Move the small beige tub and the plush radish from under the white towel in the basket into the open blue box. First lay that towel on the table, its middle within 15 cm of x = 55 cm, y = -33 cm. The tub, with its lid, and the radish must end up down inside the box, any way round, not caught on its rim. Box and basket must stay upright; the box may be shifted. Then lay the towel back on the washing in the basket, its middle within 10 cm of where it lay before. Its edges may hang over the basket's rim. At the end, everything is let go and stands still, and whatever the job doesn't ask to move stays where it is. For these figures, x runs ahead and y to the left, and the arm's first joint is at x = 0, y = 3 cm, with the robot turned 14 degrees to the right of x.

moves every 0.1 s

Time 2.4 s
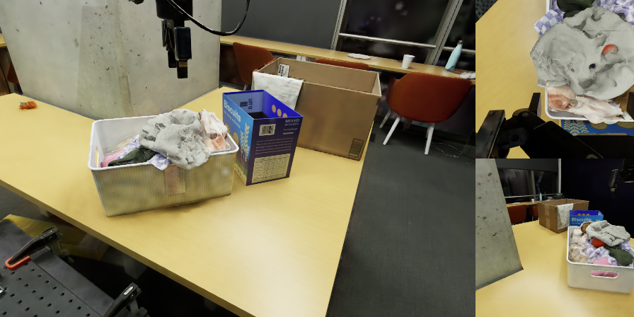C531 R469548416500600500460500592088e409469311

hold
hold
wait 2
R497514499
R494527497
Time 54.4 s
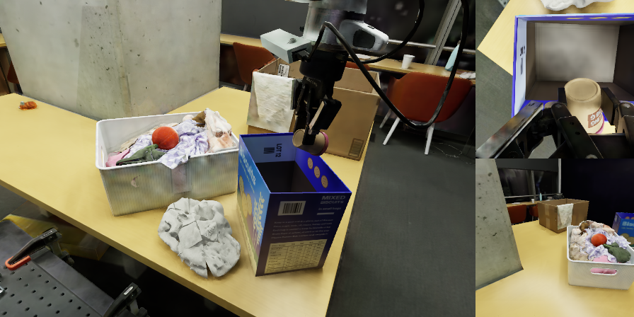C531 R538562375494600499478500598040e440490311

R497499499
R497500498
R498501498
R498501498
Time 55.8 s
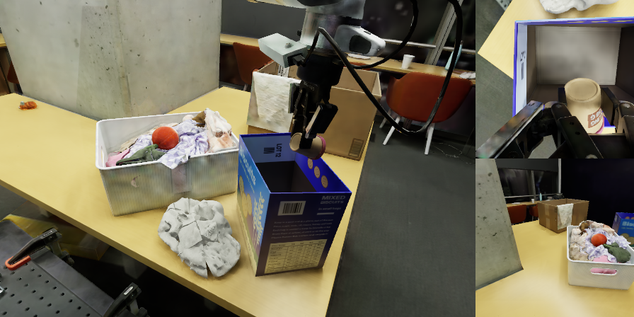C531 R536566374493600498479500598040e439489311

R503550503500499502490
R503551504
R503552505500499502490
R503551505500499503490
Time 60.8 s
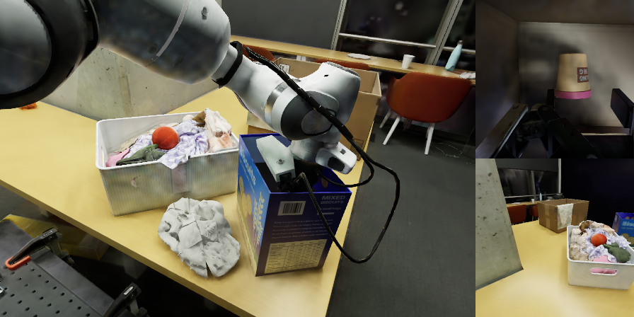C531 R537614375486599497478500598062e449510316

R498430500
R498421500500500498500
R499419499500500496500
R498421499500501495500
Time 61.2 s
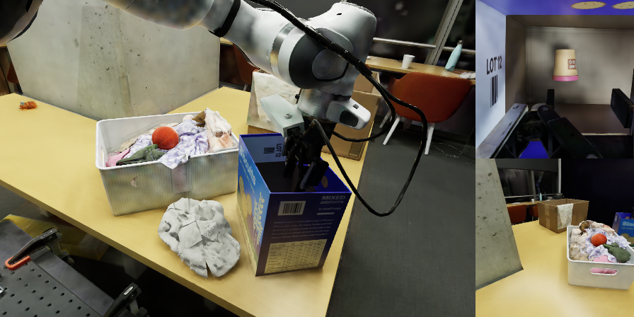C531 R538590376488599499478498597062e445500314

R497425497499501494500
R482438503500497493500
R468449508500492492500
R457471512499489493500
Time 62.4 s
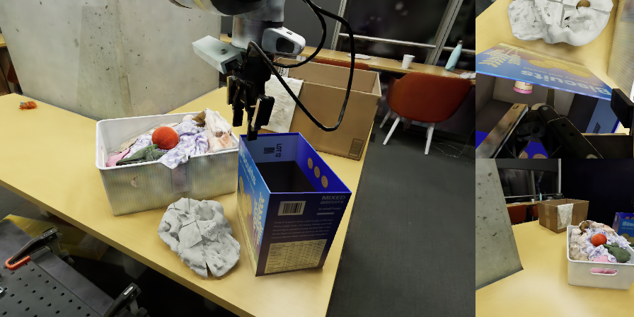C531 R508568388496600503453496588062e423474308

R468499515502486493500
R465500517503485493500
R472500514502487493500
R470499515502487493500
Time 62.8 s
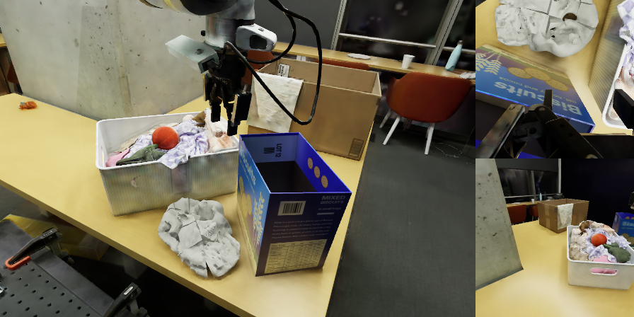C531 R496569392498600504443496582066e417470306

R469499516502486493500
R465499519503484493500
R473498516503487494500
R472498517503486494500
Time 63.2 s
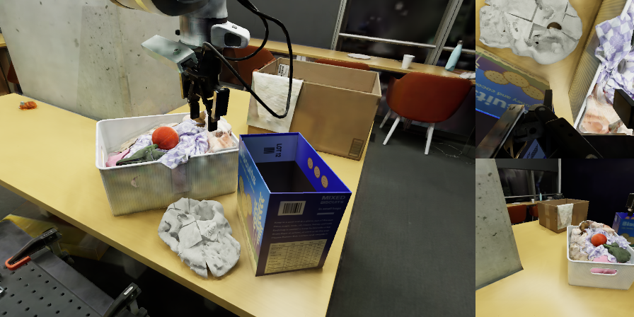C531 R485569397500600506434495575066e413467304

R471498518503486493500
R467498521503484493500
R473498518503487493500
R472497519503487493500
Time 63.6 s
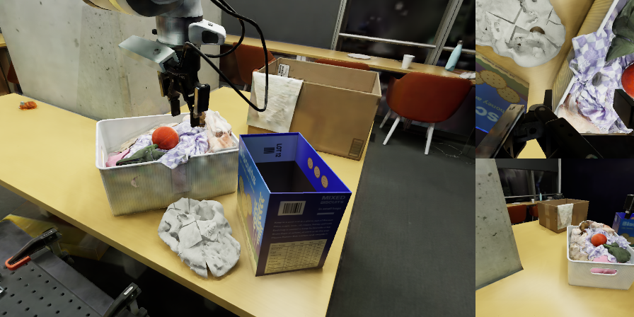C531 R474570401501600508426495567066e409465303

R471497520503486493500
R467497523504484493500
R474496520503487494500
R473496520504487494505
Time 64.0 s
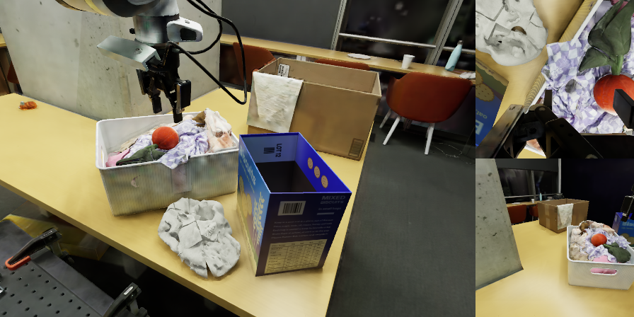C531 R463570406502599510418496558067e405464302

R475496520504487493505
R475496520504487493500
R477496519503488494500
R484496517503490494500
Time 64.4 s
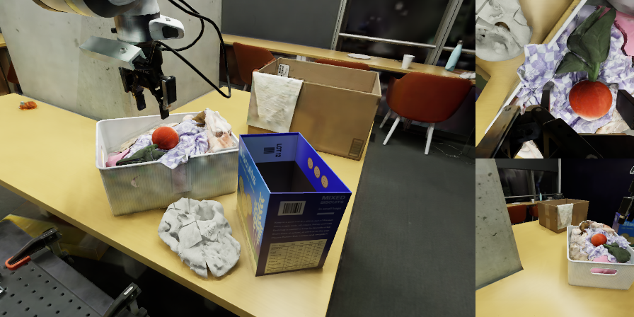C531 R454570410503599512413497550071e403463301

R489495516503491495500
R493496515503492495500
R494496514503493495500
R495495514503494495500
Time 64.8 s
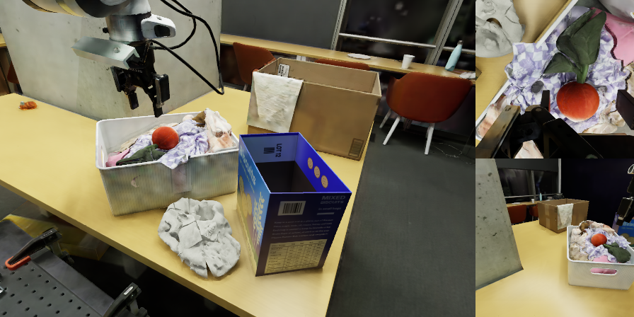C531 R450570411503599512411497546071e402462301

R495495514503494495500
R495495514503494495500
R496495514503494495500
R497495513503494496500
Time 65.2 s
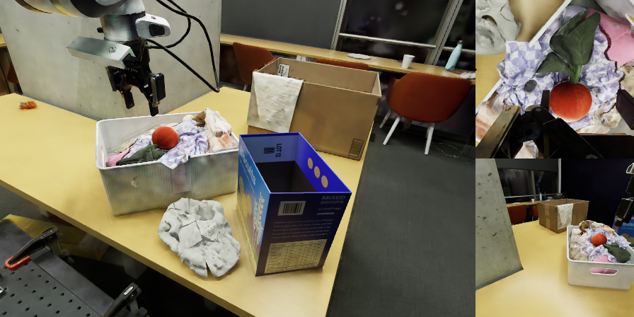C531 R447570413504599513410498543071e401462301

R500495512503495496500
R502495511503496496500
R503495510503497496500
R504495510503497496500
R504495510503497496500
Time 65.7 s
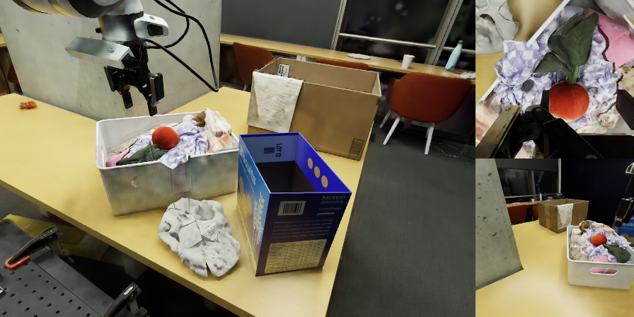C531 R446570413504599513409498542071e401462301

R504494510503497496500
R503495508502497497500
R502497506501498498500
R502498503
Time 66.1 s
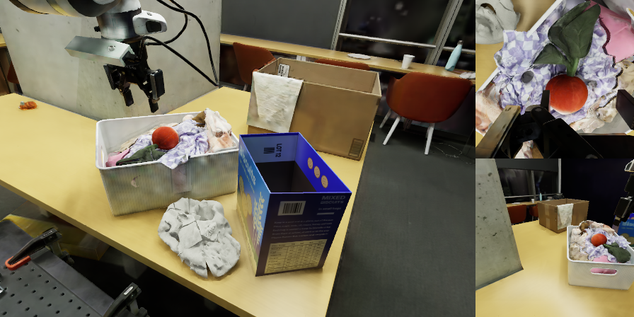C531 R446569415507599515408500539071e401462301

R503499502
R503500501
R502500501
R502500501
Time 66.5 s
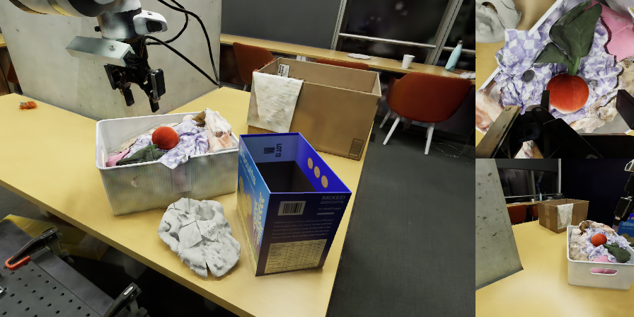C531 R447569415507599516408500539071e401462301

hold
hold
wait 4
R501516504500499500500
R503530506500497500500
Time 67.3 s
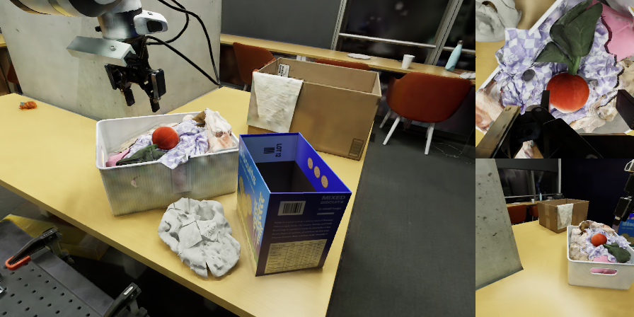C531 R447570415507599516408500539071e401463302

R505543509500496500500
R506551511500495500500
R507552511500495500500
R506548511501496500500
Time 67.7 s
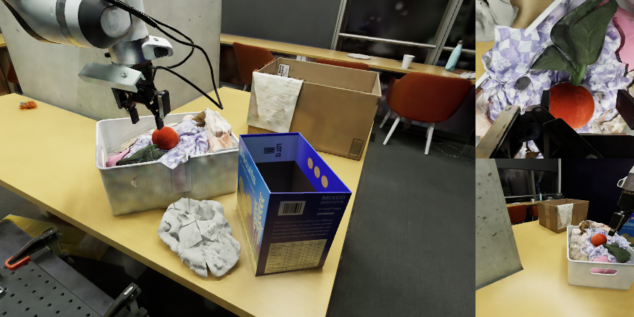C531 R448584418506599516406500534071e406467308

R506542510501497500500
R505529509
R505524508
R504519507
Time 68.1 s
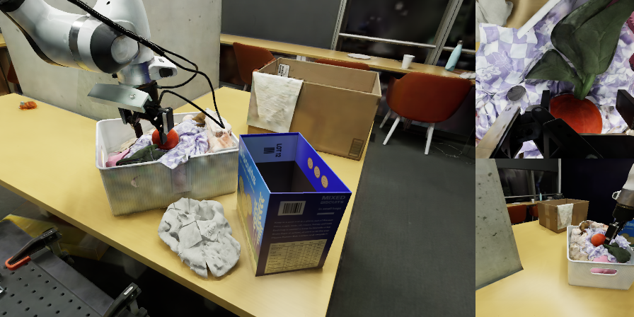C531 R449594419505599516405500532071e409471313

R504518506
R504515505
R504513505
R504512504
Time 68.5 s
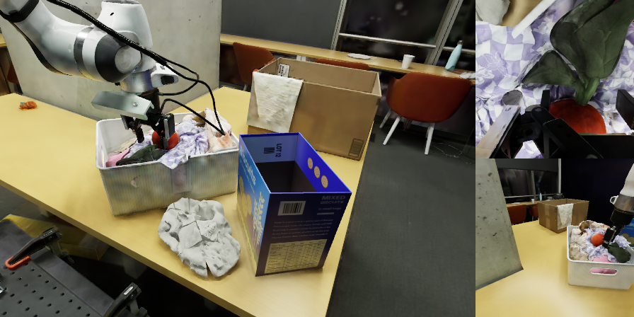C531 R449598420505599516405499532071e411473316

R504511504
R504512503
R504512503
R504511503
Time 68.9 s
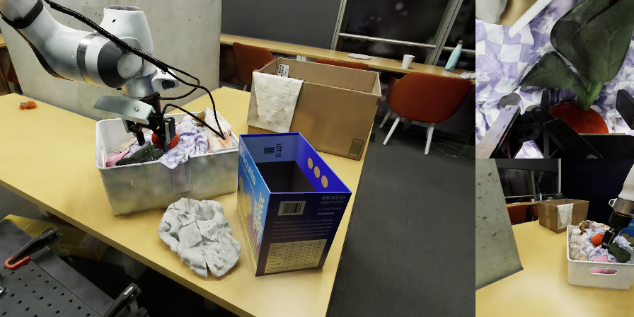C531 R449601421505599516405499531071e411474317

R504508502500500499460
R503506502500501499460
R503506501500501499460
R502507499500501499460
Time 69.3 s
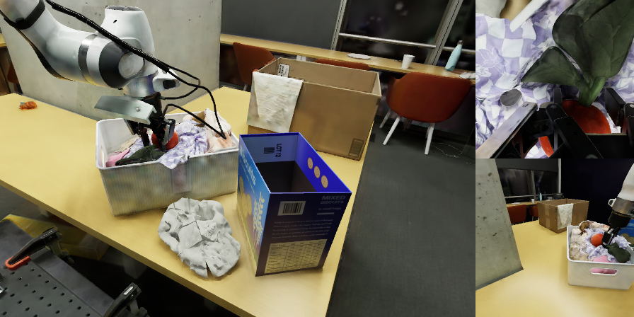C531 R450600422505598517405499531044e412474317

R502508499500501499460
R502508498499501499461
R501508498499501499470
R501508498499501500479
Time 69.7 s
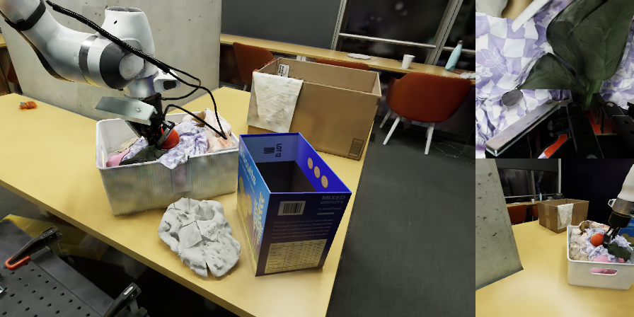C531 R450601422505598517405500531016e412475318

R500506499500501500484
R499505499500501500485
R499505499500501500485
R499505499
R499505499
R499505499
R499505499
R499505499
R499505499
R499505499
R499505499
R499505499
R499505499
R499505499
R499505499
R499505499
R499505499
R499505499
R499505499
R499505499
R499490499
R499475499
R505453496498498500490
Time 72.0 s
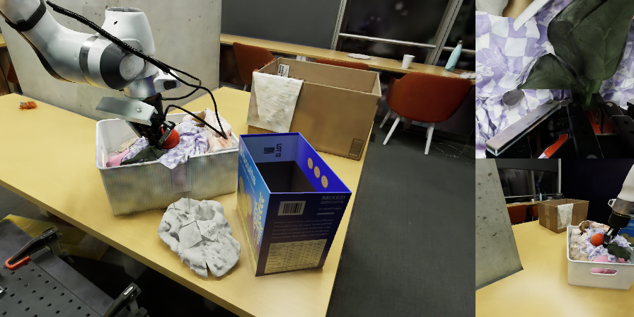C531 R451601422506598517405500531015e412475318

R510433492496494501490
R517418487495490501490
R513432488497492501490
R513433486497490502490
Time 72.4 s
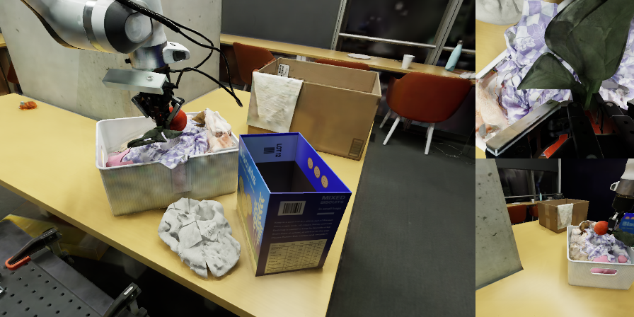C531 R458583420507599513403504525015e410470312

R519441481496489504490
R529443478495487504490
R536452477496488505490
R536461478497489505490
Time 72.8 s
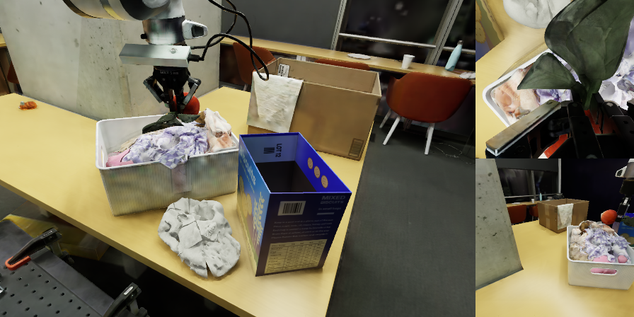C531 R470571414506600508401505514015e411468308

R533470479497489505490
R518478487498492504490
R519483489499493504490
R522486489499493504490
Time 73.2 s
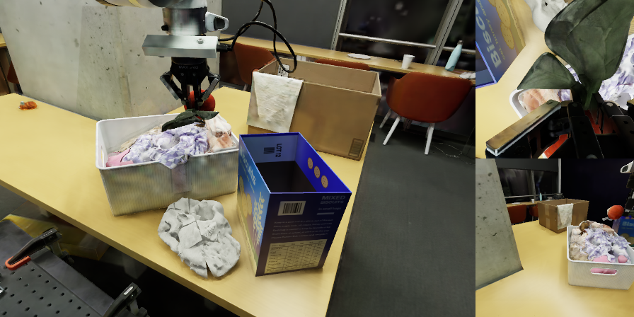C531 R480567408506600505400505507015e414469307

R529487486499492504490
R523487490499494504490
R525487489499494504490
R527487489499493504490
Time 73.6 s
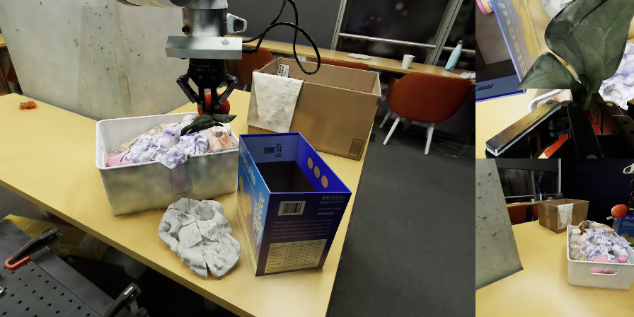C531 R490567403505600502400505502015e417471307

R532486487499492504490
R524487490500494504490
R526487490500494504490
R527487489499493504490
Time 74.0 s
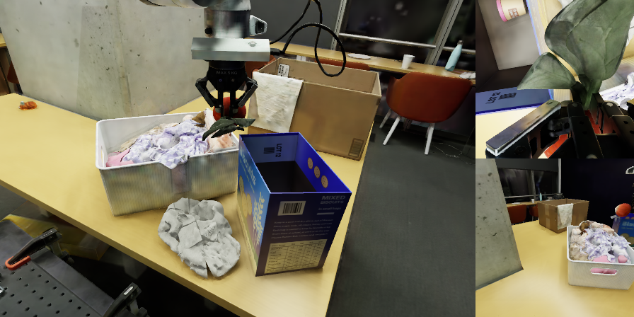C531 R500566398504600500400504497015e422473308

R532486487499492504490
R524486491500494503490
R527487490500494503490
R529487489499493503490
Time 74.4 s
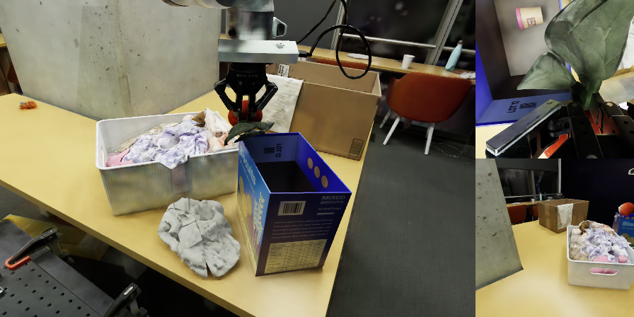C531 R510566393503600499400503492015e426476308

R534486486498492503490
R526486490499493502490
R528487490499493502490
R526487491499493502490
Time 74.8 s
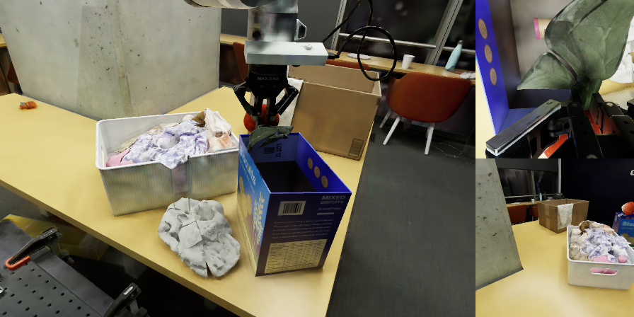C531 R519566389503600497401502488015e431480309

R526486491499494502490
R524486491499494502490
R518486494500495502490
R514486496500495502490
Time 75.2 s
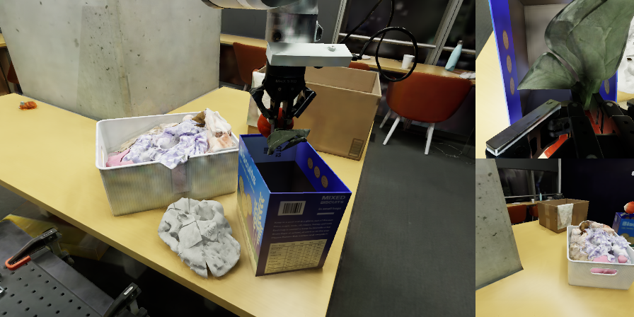C531 R528566385503600495401502483015e435485310

R510486497500496502490
R508486497500496502490
R507486497501496502490
R506486497501497502490
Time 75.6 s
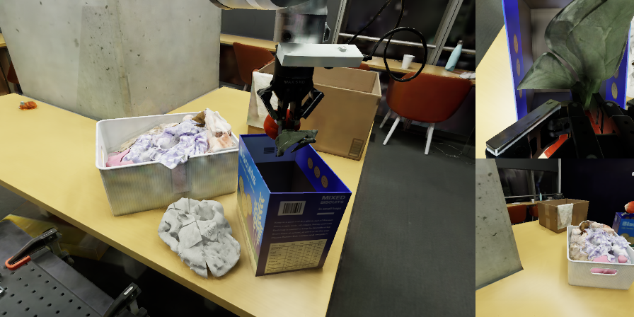C531 R531566384503600494402501482015e437487311

R506486496501497502490
R506486496500497502490
R503486498500497502490
R501487499501497502490
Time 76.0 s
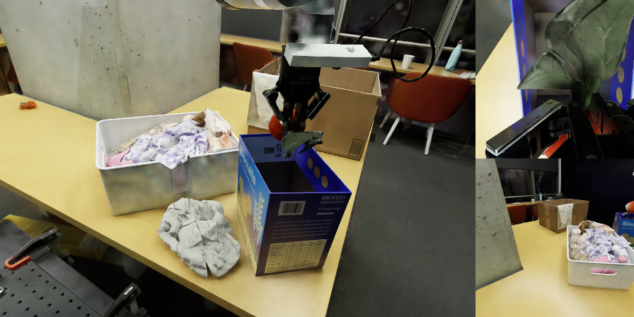C531 R534565383502600493402501481015e439489311

R498487500501497502490
R497487500501497502490
R496486500501498502490
R496486500
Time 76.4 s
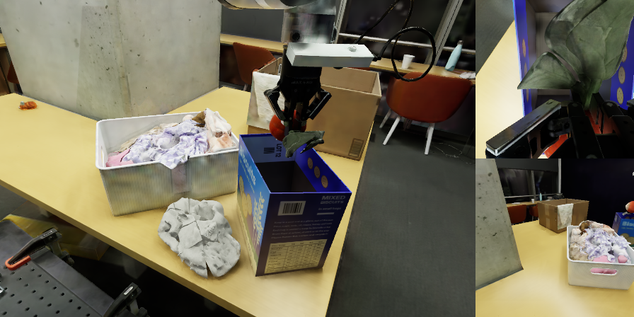C531 R534565383502600493402501480015e439490312

R496487500
R496491501
R496495501
R496498501
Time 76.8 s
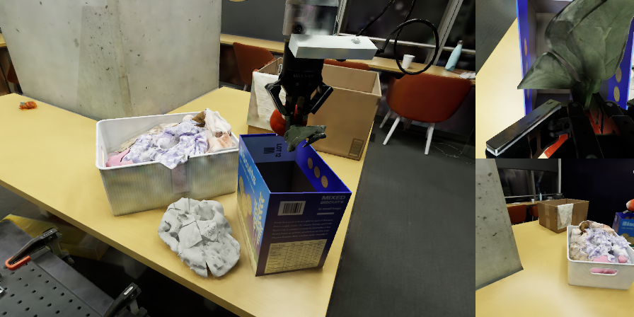C531 R534562382502600493402500479015e439490311

R496500501
R496500501
R497500500
R497500500
